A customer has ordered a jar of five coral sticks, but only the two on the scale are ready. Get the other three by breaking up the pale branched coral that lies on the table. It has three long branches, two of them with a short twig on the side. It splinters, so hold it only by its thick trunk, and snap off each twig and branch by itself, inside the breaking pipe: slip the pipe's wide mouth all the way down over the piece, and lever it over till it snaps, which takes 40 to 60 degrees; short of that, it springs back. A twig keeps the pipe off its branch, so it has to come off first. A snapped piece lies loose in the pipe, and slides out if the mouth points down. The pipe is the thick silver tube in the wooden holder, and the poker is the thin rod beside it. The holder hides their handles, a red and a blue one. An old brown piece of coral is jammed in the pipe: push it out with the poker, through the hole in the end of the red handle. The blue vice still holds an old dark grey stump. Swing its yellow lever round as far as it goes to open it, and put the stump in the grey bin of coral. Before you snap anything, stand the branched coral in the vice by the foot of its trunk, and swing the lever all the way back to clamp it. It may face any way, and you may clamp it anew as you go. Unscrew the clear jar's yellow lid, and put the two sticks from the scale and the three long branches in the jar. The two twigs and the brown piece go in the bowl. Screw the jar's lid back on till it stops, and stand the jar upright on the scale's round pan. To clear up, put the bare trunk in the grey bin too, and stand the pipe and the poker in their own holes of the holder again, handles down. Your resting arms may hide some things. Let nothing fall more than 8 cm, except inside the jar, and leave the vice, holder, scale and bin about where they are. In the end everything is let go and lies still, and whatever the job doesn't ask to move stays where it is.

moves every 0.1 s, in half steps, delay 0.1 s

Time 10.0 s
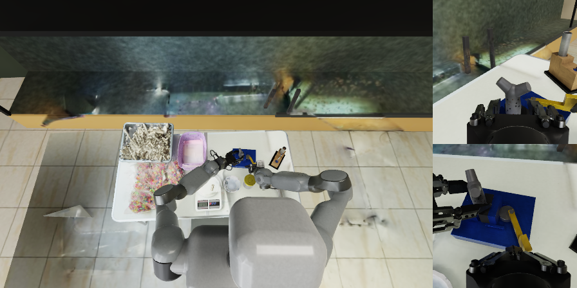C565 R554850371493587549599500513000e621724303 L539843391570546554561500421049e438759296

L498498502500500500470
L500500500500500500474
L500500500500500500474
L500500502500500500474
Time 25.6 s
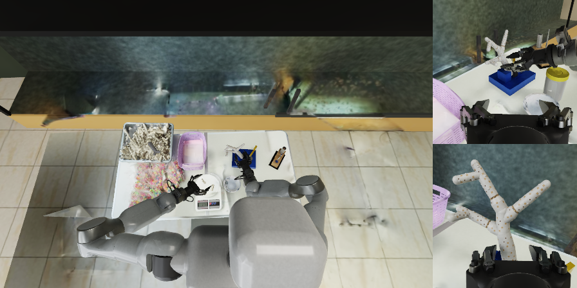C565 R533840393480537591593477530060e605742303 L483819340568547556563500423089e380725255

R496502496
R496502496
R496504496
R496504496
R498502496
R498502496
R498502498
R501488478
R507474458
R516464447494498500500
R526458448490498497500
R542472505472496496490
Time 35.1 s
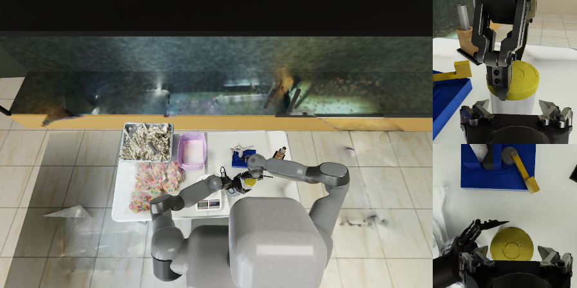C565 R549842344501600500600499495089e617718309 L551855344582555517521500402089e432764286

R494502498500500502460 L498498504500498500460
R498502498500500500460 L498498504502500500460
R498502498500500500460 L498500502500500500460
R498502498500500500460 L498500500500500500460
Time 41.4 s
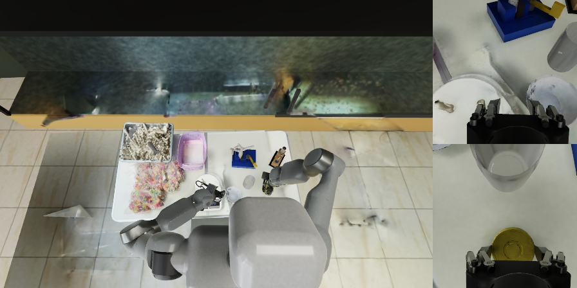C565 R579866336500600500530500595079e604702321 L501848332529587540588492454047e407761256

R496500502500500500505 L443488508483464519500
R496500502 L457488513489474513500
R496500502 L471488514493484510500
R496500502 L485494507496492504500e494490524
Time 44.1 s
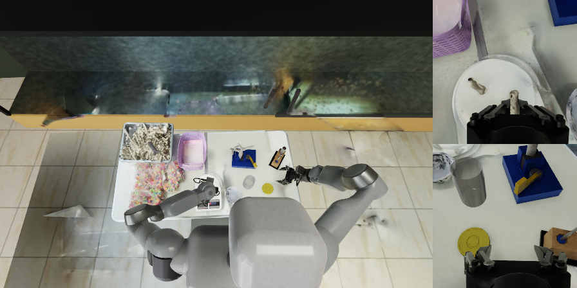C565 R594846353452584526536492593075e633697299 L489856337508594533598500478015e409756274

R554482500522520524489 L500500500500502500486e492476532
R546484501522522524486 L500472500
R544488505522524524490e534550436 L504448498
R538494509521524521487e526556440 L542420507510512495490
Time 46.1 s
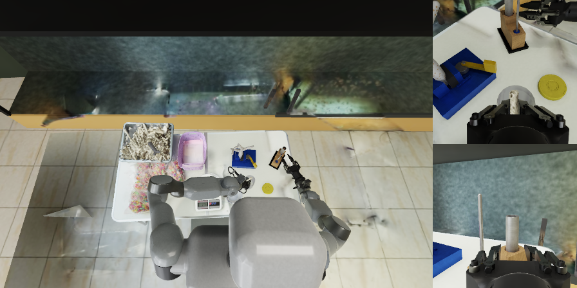C565 R608841386466514593594501534043e623759260 L548839345549579537561500421015e431746306

R500496502 L504500496
R498496502 L502500496
R498496502 L502500496
R498496502 L502500496
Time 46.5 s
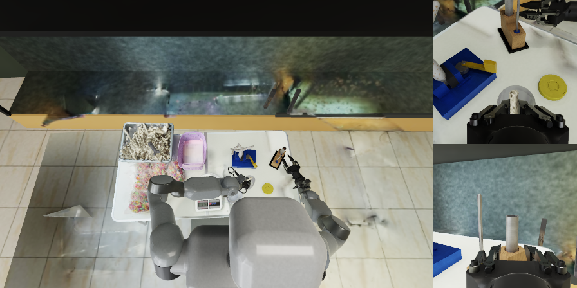C565 R608841387466514593594501534043e622759260 L548839345549579537561500421015e431746306

L502500496
L502500496
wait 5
R497502514 L500500500500500500518
R492504528 L500500500500500500518
R484506533 L500500500500500500515
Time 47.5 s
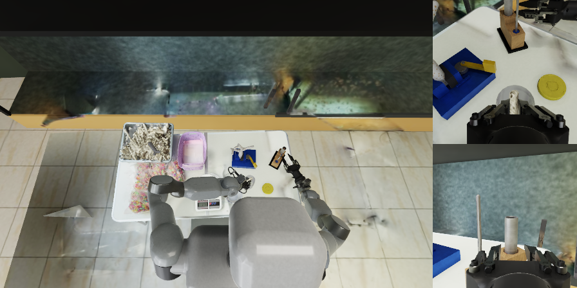C565 R608841388467513593594500534043e622759261 L548839345549579537561500421022e431746306

R480506533 Le505484516
R482508533 L488476495502502500500e487468519
R484508535e462520522 L476448492504506500500
R484508533e462518522 L436444494508524499500
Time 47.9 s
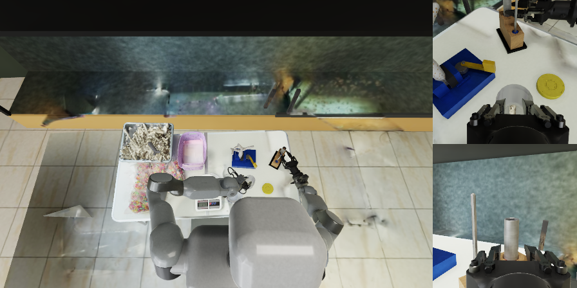C565 R605842395466514593594500535043e617761267 L547836344549579537560500420032e428742308

R490502533 L402450495512542499500
R489504519 L375478508512548505500
R493502508 L383494506510552507500
R496504500498500502460 L387514508507554513500
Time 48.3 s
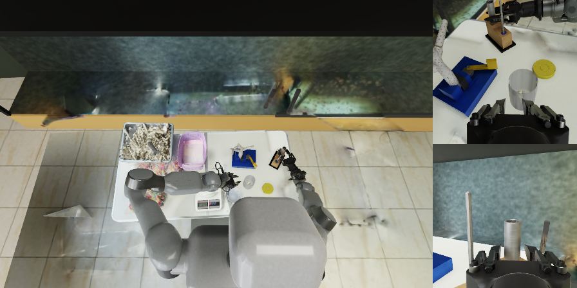C565 R604842400466513593594500534043e611763271 L531829342558576528537506407032e413728308

R498504498498500502460 L387528516507552518500
R500502498500500500469 L396534519505550522506e493464508
R502502498500502500476e493508489 L400538519504548526506e505476512
R502502498500502500476e491510489 L410536522506546528507
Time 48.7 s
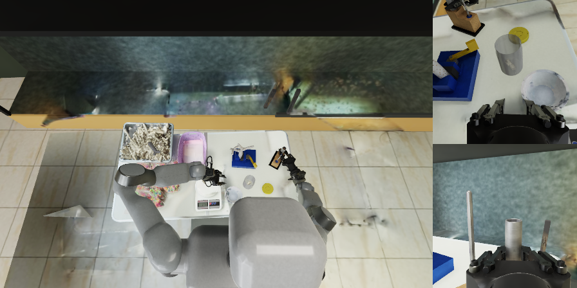C565 R603842400466514593594500534025e611764271 L508835342555583504491511401035e408715309

R500500500500502502476 L418534521506546530500
L423532517508544533500
L423530517512544535500
L431522515512544535500
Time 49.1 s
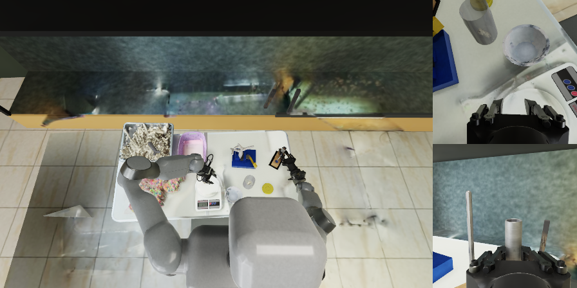C565 R603842400467513593594500534025e610764270 L493841344537592493460510409040e413710314

L435516514514542535500e533484522
L441510514514538531500e525486516
L449506507512534527500
Re488508493 L466500506511526521500
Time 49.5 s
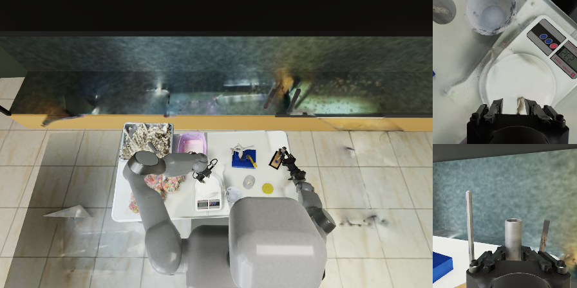C565 R604842400467514593594500534025e610765269 L478845346509600496430503429040e420706319

Re488510493 L478498505509518515500
L488498503504510506500
hold
L498498504
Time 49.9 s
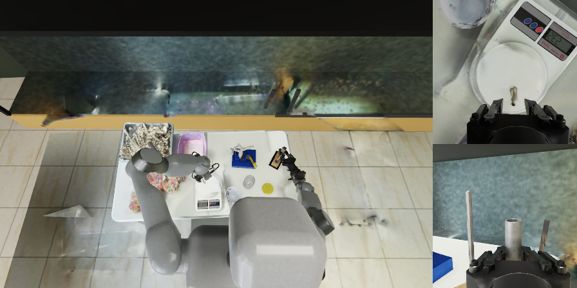C565 R604842400467514593594500533025e609766268 L474846346500600500422500438040e423704321

L498498504
L498498504
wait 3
R500482498 L498516502
R500462498 L498532500
R504442496502496500490 L500542496
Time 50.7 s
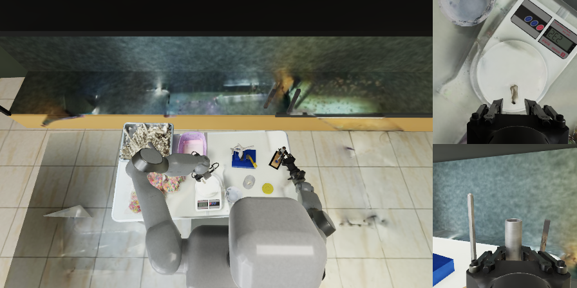C565 R603840400467514593594501533025e611765266 L474847347500600500422500438040e424704322

R504436496502492500490 L500542498
R506430498502490498490 L500538500
R506428500500490498490 L500536500
R506408498500488498490 L500522500
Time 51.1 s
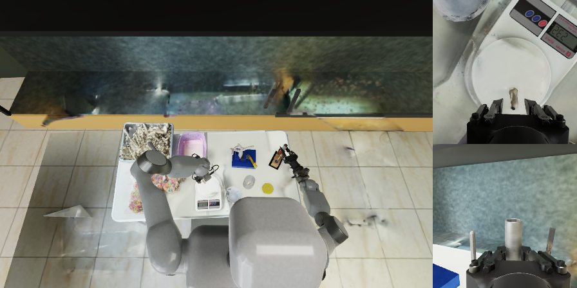C565 R602829399462514591592501539025e621760259 L473855347500600500422500438040e426710322

R506390498502486498490 L500508500
R508376497504486498490e562442470 L502502500502498500460
R506372494502484498490 L502502500502498500460
R493388478502484498490 L502502496500500500472
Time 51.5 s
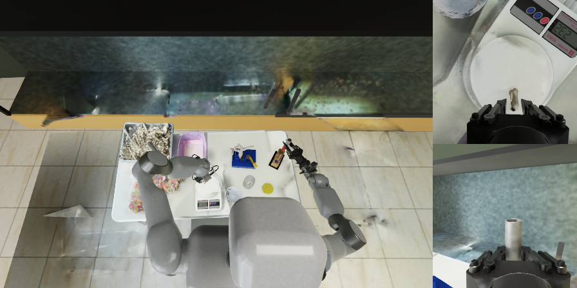C565 R601808399453514587588502548025e632751253 L473856348500600500422500437021e427711322

R486404465502486498490 L504502496500500500486
R474452446500490498490 L504502496500500500486
R468482438500492498490 L504502496498502500486
R470502442498494500490 L506476494
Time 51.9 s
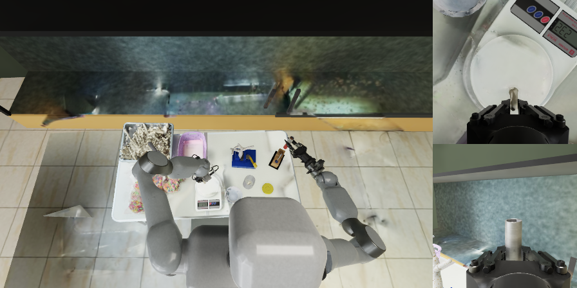C565 R597793391445513583584500555025e641740247 L473856348500600500422500437015e427711322

R477502454e519466481 L506448496500498498490
R492500475e513476491 L543434489497484490490e463476487
R497504488 L580436475491472481490e463494483
L612444467490462471490
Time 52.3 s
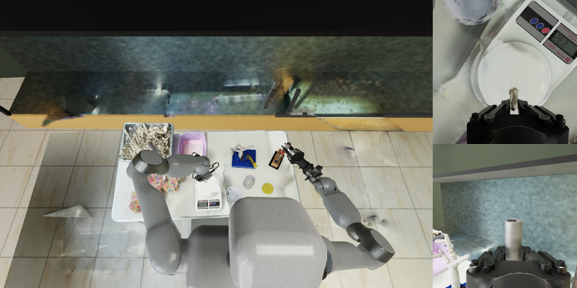C565 R593793384444513582582501557025e644735243 L475848347501600499425500433015e423707321

L616452468488458469490
L614452474488456469490
L613448484490456471490
L609446491492456471490
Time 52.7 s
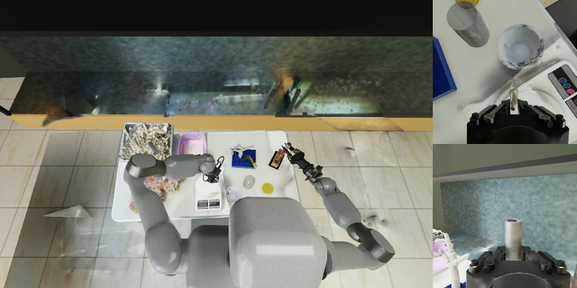C565 R593793384444513582582501557025e644735243 L500836341525597495454507412015e418711317

L607448493492456471490e480552473
L602454497492454471490e486562471
L606460499492454469490
L604480501492454473490
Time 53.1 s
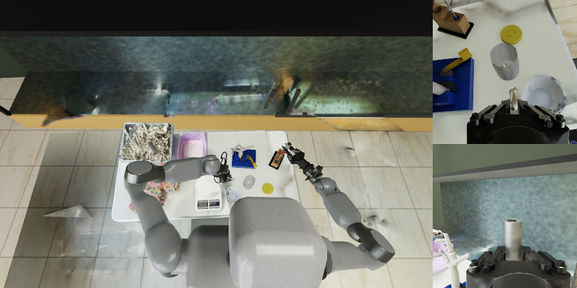C565 R593793384444513582582501557025e644735243 L521826342545589502488508401015e415721312

L602500503492454475490
L598526499491458477490
L586542502491460481490
L558552502495474490490e544546495
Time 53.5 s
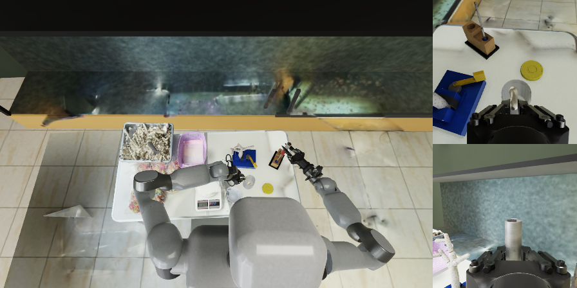C565 R593793384444513582582501557025e644735243 L539826343556581514518504402015e419735307

L536554502496488494490e540518509
Re494508494 L513550509
Re494510494 L508546507
L506526500
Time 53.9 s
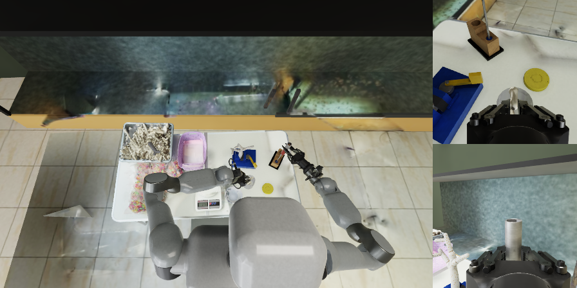C565 R593793384444514582583501556025e644735243 L548836344559578518530500405015e427743307

L502510498e508496507
hold
hold
hold
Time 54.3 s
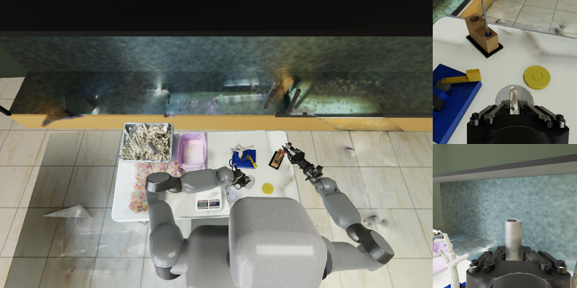C565 R593793384444513582583501556025e643736243 L549839344559579518530499405015e429743308

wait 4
R498510502 L500500500500500500518
R496522504 L500500500500500500518
R498528504 L500500500500500500515
R498530502 Le505482514
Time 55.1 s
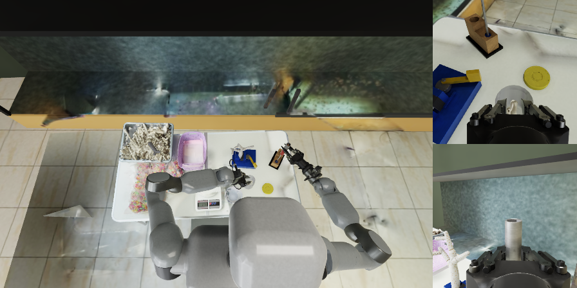C565 R593796384444513582582501557025e642738243 L549839344559579518530499405029e429742308

R500544502 L488478499e487468517
R500560502 L474454500
R500566502 L439448512505500492500
R500564502 L414452522507498486500
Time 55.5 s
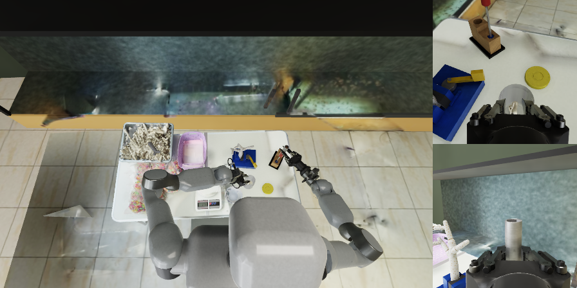C565 R593805384444513581582501557025e638744245 L545834345560578519530500405031e424737309

R500552504 L387468537507494484500
R500544504 L391468537507496482500
R500538504 L383476540507494482500
R500540502 L385476542507494482500
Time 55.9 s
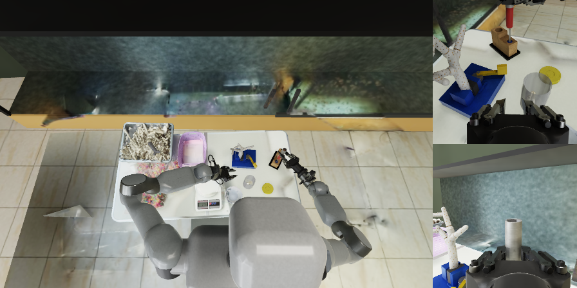C565 R592814385444513582582501557025e633751248 L524826353568569525533501406031e406730300

R500546498 L383478544507494482500e438488434
R500544498 L381480546507494482500e446494434
R500530498e478522503 L379482546507492484500
R500514498e484516495 L379482548507492484500
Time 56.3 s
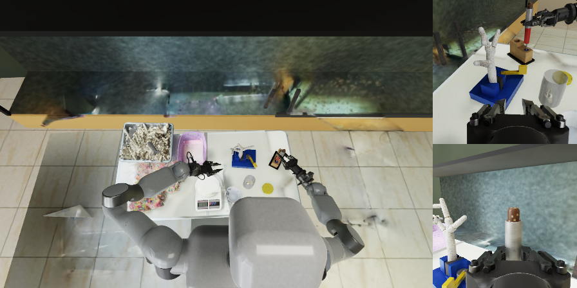C565 R592821384444513581582501557025e629755250 L501820361577557531537501407031e394726288

R502498504 L379480548505492482500
L375484548507492484500
L385488544507492486500e490512471
L397490539505494488500e497520478
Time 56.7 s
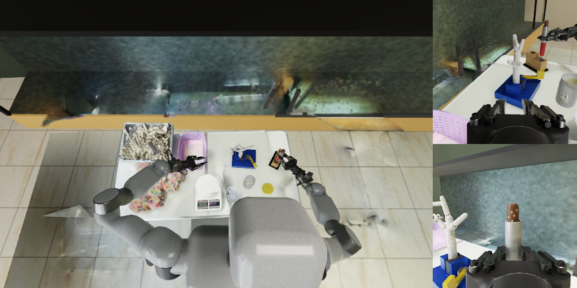C565 R592822385444513582582501557025e627756250 L479815370582544536540501408031e389724282

L424492529503494490500
Re489512491 L442496522502496494500
Re489512491 L473500508
L490504503
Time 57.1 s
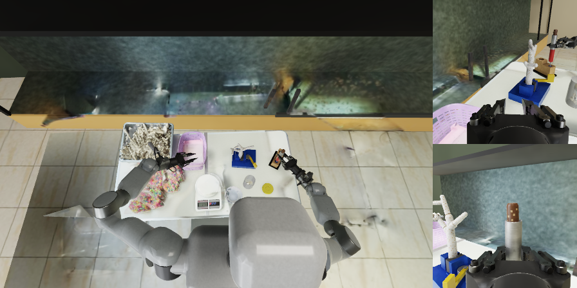C565 R592822385444514582582501557025e627757249 L465813376584538539543500410031e389727280

hold
hold
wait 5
R500472498
R500444498
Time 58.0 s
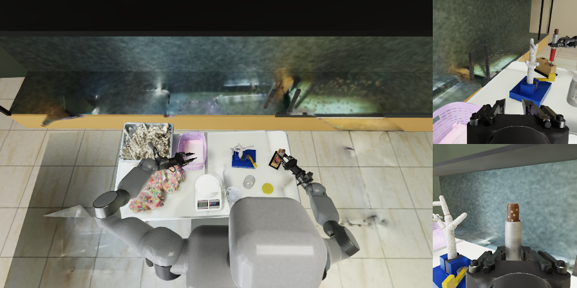C565 R592822385444514582583501556025e627757248 L465813376584538539543500410031e389727280

R504408500
R506392500
R502388498
R500388496
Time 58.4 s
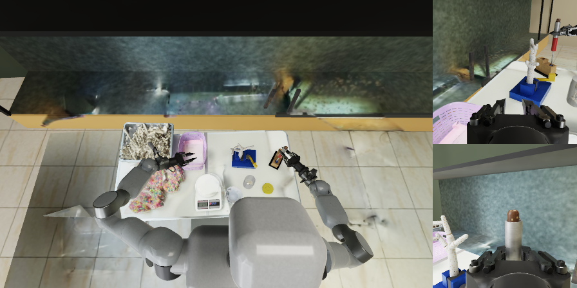C565 R592805385444513582583502556025e635749243 L465813376584538539543500410031e389727280

R474422504482492503490e550426503
R447456510460486505490e540436531
R425476505453484509490
R418484497453488513490
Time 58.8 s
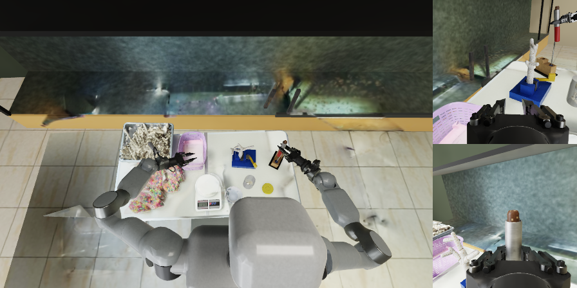C565 R586795385439528574579517558025e642738244 L465813376584538539543500410031e389727280

R412506474451492517490
R408514462453496519490
R404528441452500521490
R399536427452504521490e500500506
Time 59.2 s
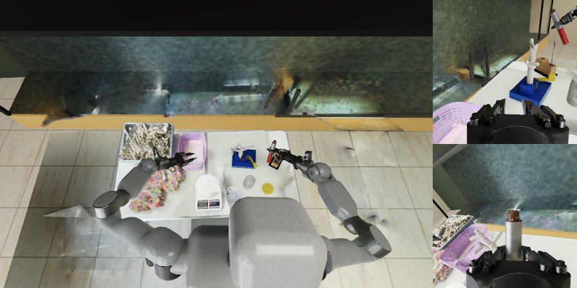C565 R569798379432545558573547549025e643737248 L465813376584538539543500410031e389727280

R401546415455508517490e504494498
R410554408457510513490
R414556406459512511490
R412560402459514509490e495508490
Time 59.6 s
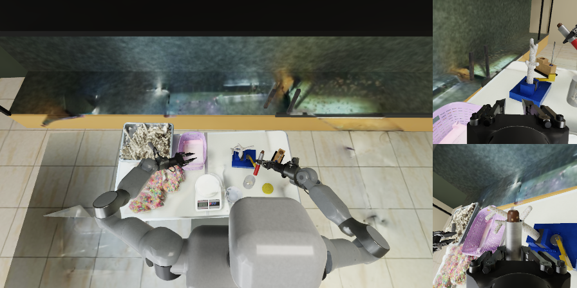C565 R552808363431554548570568524025e642738248 L465813376584538539543500410031e389727280

R412560400461516507490e496508496
R419562398462516503490
R420562400462518501490
R414564400462518499490
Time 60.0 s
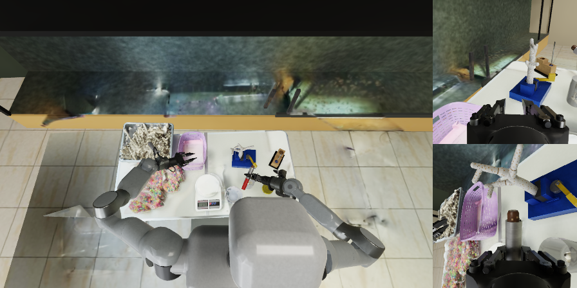C565 R538822345436565541569572494025e639742245 L465813376584538539543500410031e389727280

R414566402460518497490e458554501
R412566406458518495490e449560507
R416570412459518489490
R411570416457518487490
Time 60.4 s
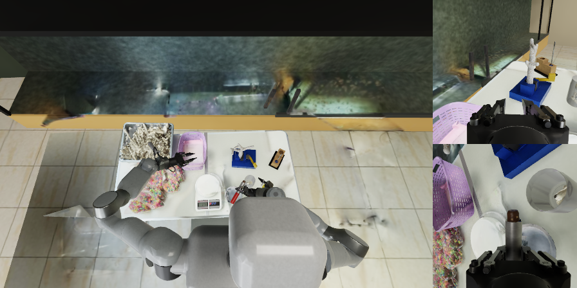C565 R526836328444577530570564467025e633752245 L465813376584538539543500410031e389727280

R418562430454514493490
R427554447454510497490
R461530481459506509490
R480506501464502522490
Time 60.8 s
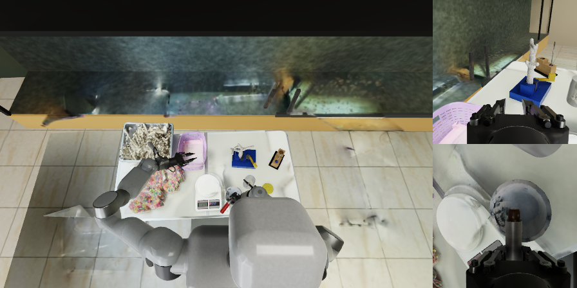C565 R513850313453588508569542441025e616766249 L465813376584538539543500410031e389727280

R509500519468502524490
R511500517468502524490e495496540
R511500515468502522490
R511500517468502522490
